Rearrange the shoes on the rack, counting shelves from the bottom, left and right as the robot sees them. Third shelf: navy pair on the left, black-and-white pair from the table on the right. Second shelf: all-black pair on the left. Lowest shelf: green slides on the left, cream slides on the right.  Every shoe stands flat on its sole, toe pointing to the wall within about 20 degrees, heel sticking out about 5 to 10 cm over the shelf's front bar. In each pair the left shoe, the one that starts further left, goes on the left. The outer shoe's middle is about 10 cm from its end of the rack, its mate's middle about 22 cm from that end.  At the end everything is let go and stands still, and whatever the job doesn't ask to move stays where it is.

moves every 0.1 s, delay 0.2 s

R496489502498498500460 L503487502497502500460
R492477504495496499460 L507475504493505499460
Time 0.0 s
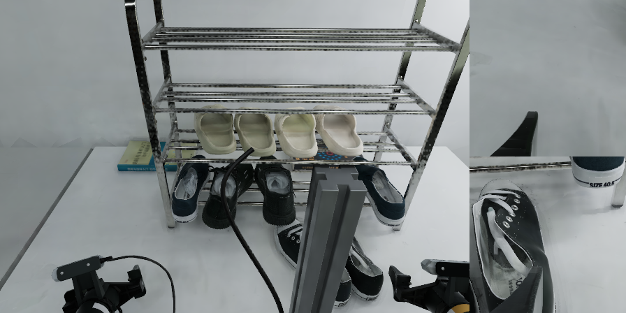C534 R589639356503537593600502496094 L431643355486545588596483524094

R485475506496492498460 L515463514490509499460
R479478507498488497465 L521458524488513499467
R471492525501484496478 L529461536487515500480
R465500542504481496493 L537465545487518500493
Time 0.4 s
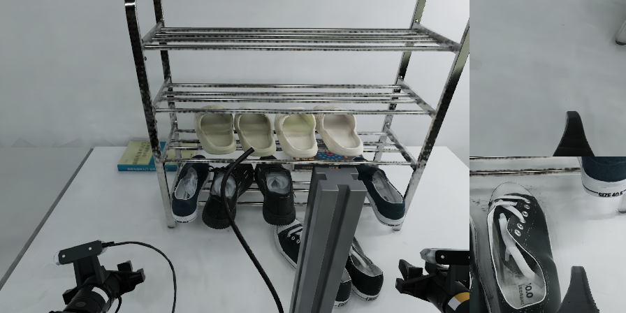C534 R586634357498541591600501501040 L434635357491552585597484520041

R465500536508482495500 L545471550487518500500
R467500520510484495500 L550473552488517500500
R470500508507487494500 L554476552489515499500
R473501506505487494500 L555479550490513499500
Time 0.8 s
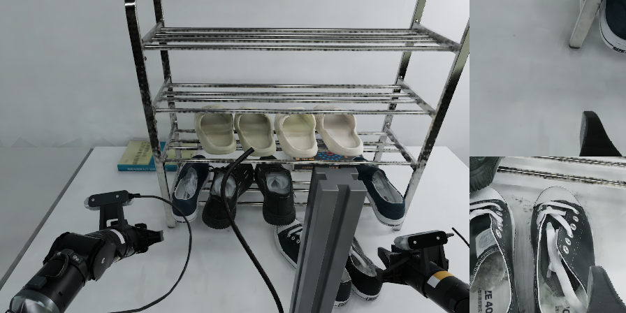C534 R575634366480540589597497523026 L446625370507566575599487503028

R483499505503492496500 L538487533494508499500
R493498503502497498500 L521493516497504499500
R499499502 L507499505
L504498503
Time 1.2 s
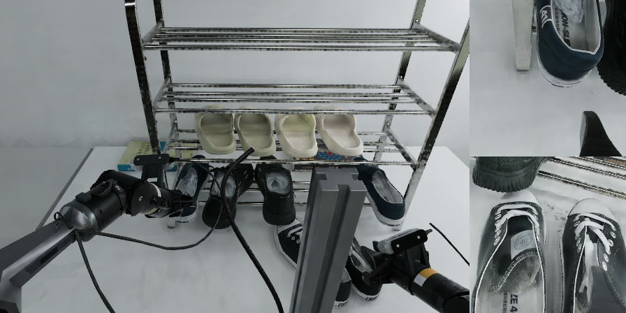C534 R568635368470537588593490536026 L461620384515573566599488491028

L504498503
L503497503
L503498502
L502498501
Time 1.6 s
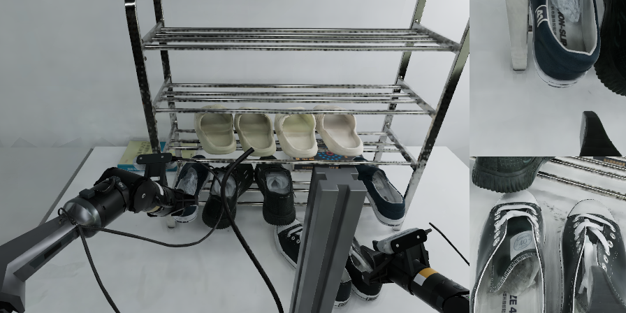C534 R568635368470537588593490536026 L462620384516574565599488490028

hold
hold
hold
hold
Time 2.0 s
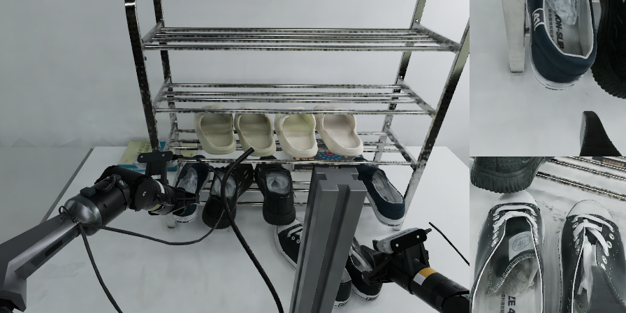C534 R568635369470537588593490535026 L463619385516574565599487490028

R496500501500499500500 L511497508498502500500
R492501502501497499500 L522495516497504501500
R487501501501497498500 L537491526495506500500
R484502501502496497500 L545489531494507500500
R484501498502497496500 L547489531494507499500
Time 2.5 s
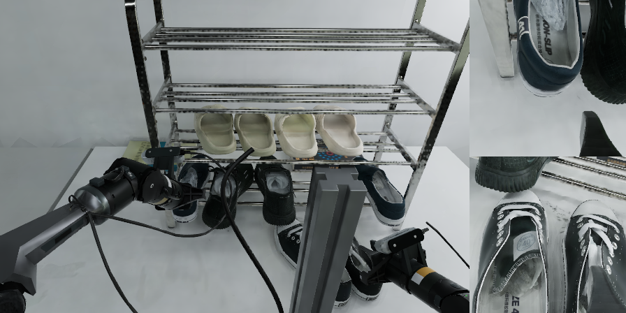C534 R566635369468537587592489538026 L468618388518576563598487488028

R491502498502500496500 L531494519496504499500
R494504496501501494500 L530495517496504498500
R494503494501501493500 L528501515495503498500
R491501492501499491500 L531506516494504497500
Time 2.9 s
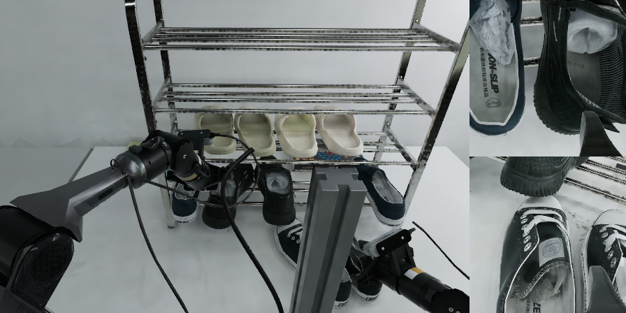C534 R560635368465536586589486542026 L482615397523579557597485481028

R493500492501500491500 L523516509495503498500
R494498492500500492500 L516523504495503499500
R497497492499501494500 L508516501497502499500
R498496492498501496500 L504508501
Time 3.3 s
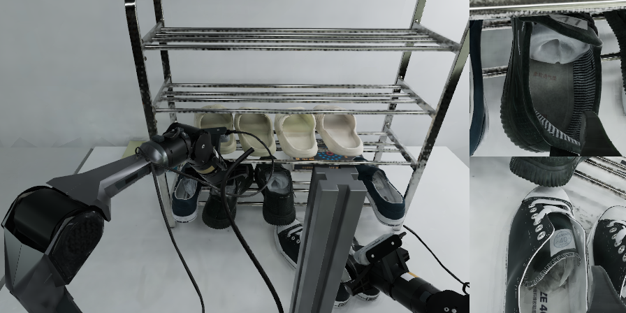C534 R557636366467539586587477544026 L491618401526582551596481480028

R499496495 L501503500
R499496497
R498496499 L499502500
R497496500 L499502500
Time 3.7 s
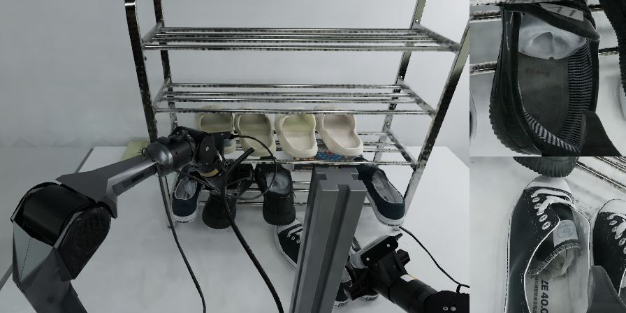C534 R557636364471542586586472543026 L492621401528583548596480480028

R496496500
R496496499
R496497499
R497498499
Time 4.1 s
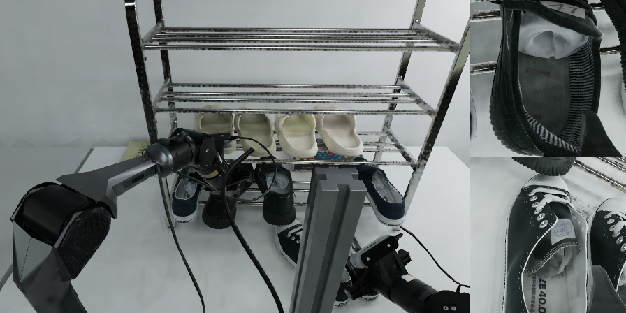C534 R557636363471542586586472542026 L492622401528583548596480479028

R498499500
hold
hold
hold
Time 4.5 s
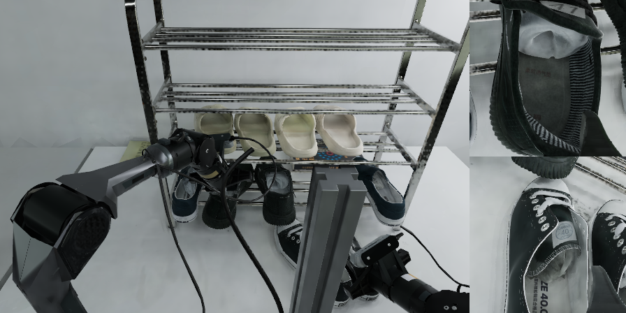C534 R557635363471542586586473543026 L492622401528583548596480479028

hold
hold
hold
hold
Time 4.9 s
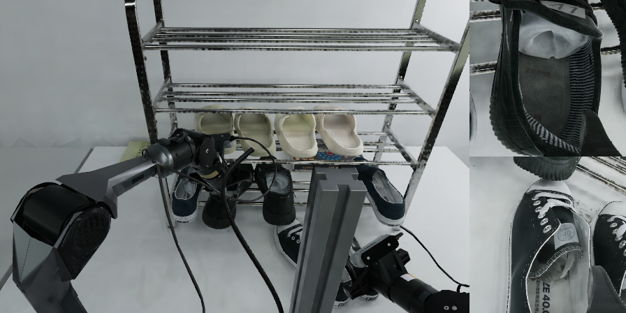C534 R556635363470542586586474543026 L492622401528583548596480479028

hold
R498501505 L504505510
R496502510 L508512520
R492505516 L511521524
R489507519 L511527523501500500500
R488510519 L509525516
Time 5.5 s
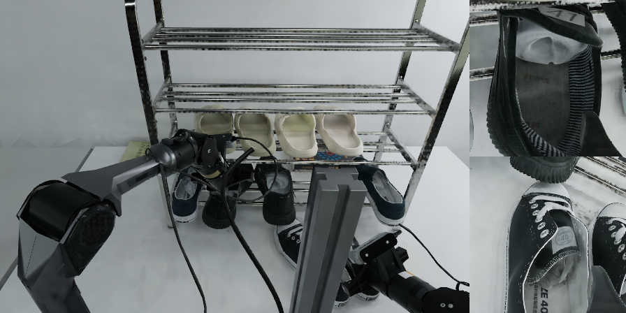C534 R556635366471541586587474542026 L494624404528583548596480479028

R489511519 L507522511
R491513517 L503516506
R493515516 L501511503
R495516514 L501508501
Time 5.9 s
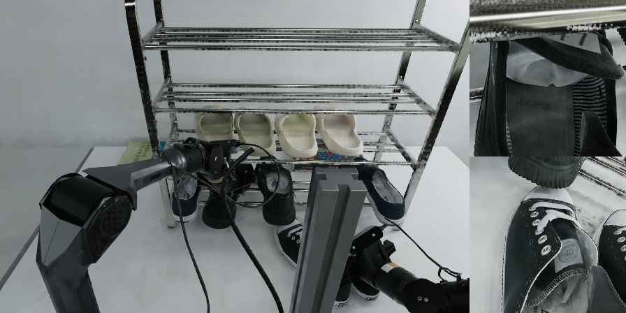C534 R553638372470542586586473543026 L496630409528582550596480478028

R497516514 L500508500
R499513511 L500508500
R501511509 L500507500
R502507505 L500507500498500501473
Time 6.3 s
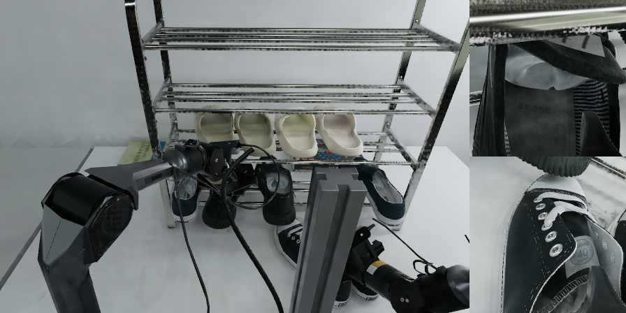C534 R551645376470544584585473545026 L496631409529581551596480478028

R504503502 L500506500499500501473
R505501501 L500503500499500501487
R506502500
R505502500
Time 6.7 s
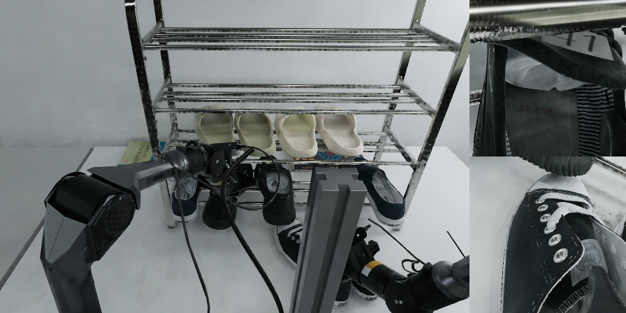C534 R550646378469543585586474545026 L496632409528582550596480479004

R505502500
R504501500
R503500500
hold
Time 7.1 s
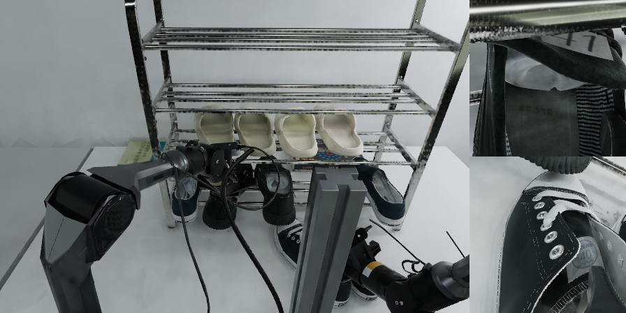C534 R551647378469543585586473544026 L496632409528582550596480479003

hold
R500500500501500500475 L500498498
R500500500501500500475 L500495498
R500500500500500500488 L499494497
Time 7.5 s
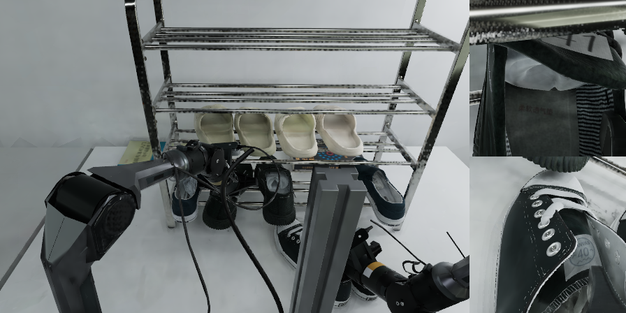C534 R552647378470543585586473544019 L496632409528582550596480479003

L499493496
L499493496
L499493496
R502496494 L499494497
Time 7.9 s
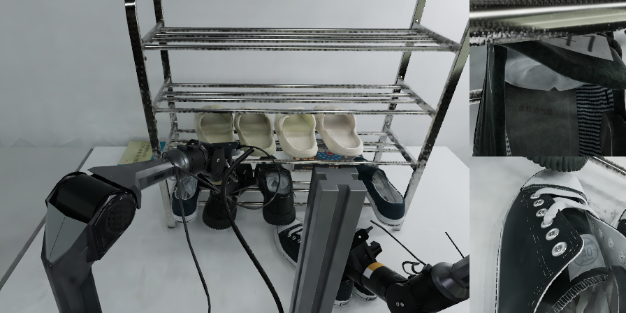C534 R552647378470542585586472544003 L496632409528583549596480479003

R505493488 L499493497
R507491484 L499493497
R508490483 L499493497
R508488484 L500493498
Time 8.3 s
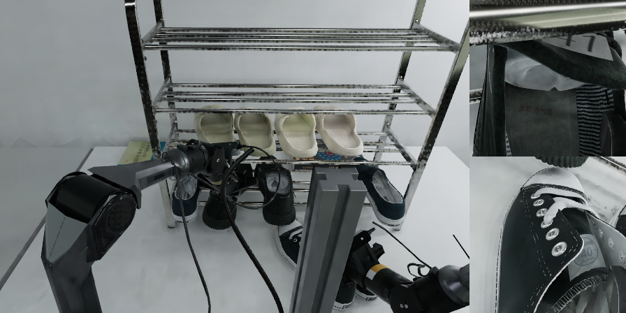C534 R553647375470544585585472545003 L496632409528583549596480479003

R508486485502501502498 L500494498
R505487492503501502498 L500494499
R502489498503501502498 L501495500
R499490502503501503498 L501496501
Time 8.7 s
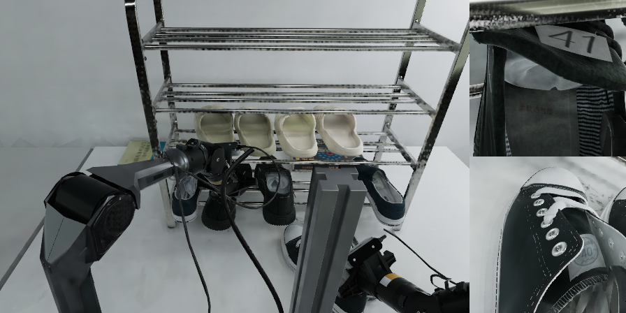C534 R556645369470545584585472545003 L496632408527584548596481479003

R497489503504500503498 L501496502
R497490503504500503498 L501497502
R497489503503501503498 L501497502
R497490504503501503498 L501497502
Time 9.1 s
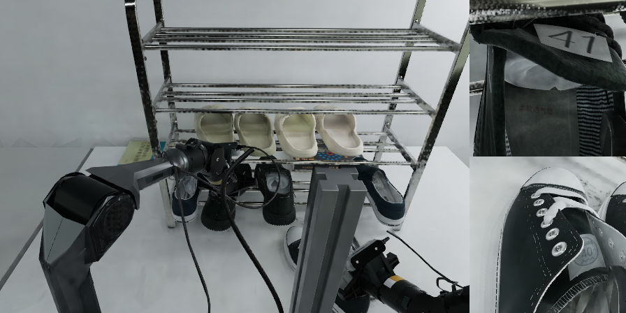C534 R556646368471546584585472545003 L496632408527584547596481479003

R498492503503500502498 L501497502
R498494503 L501497502
R497495502 L501497503
R498497502 L501498503
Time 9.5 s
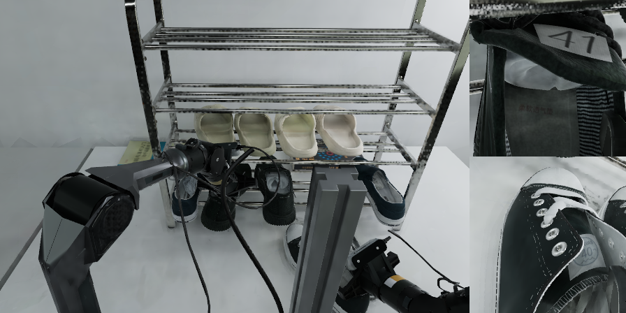C534 R556644368470544585585473544003 L496632407527584547596481479003

R499498501 L501498503
L501498502
L501498502
hold
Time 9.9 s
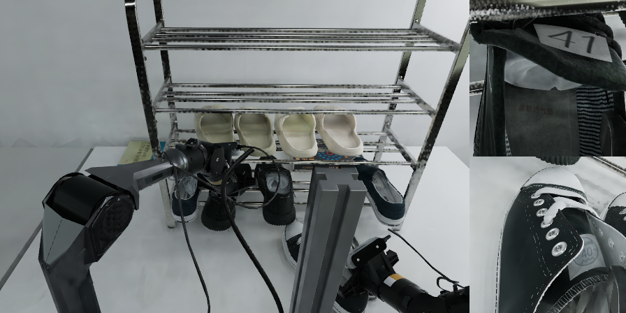C534 R556643369469542585585473544003 L496631408527583548596481479003

hold
R498501495498498499498 L499493490501498499498
R497501490497495499498 L497486479502497498498
R495502484495492498498 L497481462501496498498
R493504480493489498498 L497480452500496498498
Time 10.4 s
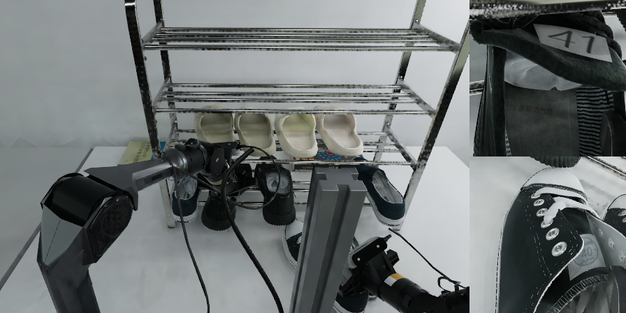C534 R556642368469542585585473545003 L496630406527583549596480480003

R490502478493487499498 L498486438497497498498
R488499477494485499498 L498493428495498499498
R486490480497485501498 L493504421492498500498
R484482483499484503498 L489511419490498501498
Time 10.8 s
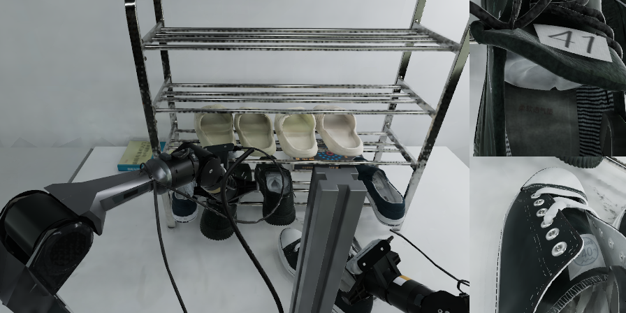C534 R554641363460545580580474555003 L496622390529581551596476483003

R483475490500485504498 L478519423488496502498
R481471494501486504498 L470525426486495503498
R484459501502488503498 L462527438486493504498
R488448506502490503498 L457528448486492505498
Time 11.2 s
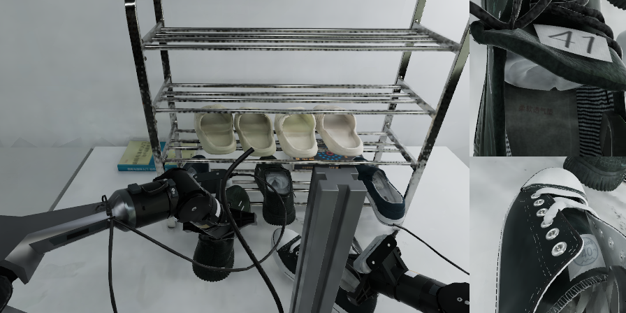C534 R551634361449542575574476563003 L493624364531584544595472487003

R494435507501493501498 L454524463489490506498
R498429505499496500498 L454521473491489506498
R505429505496501499498 L452517486494488507498
R509431507495505499498 L450515496495487508498
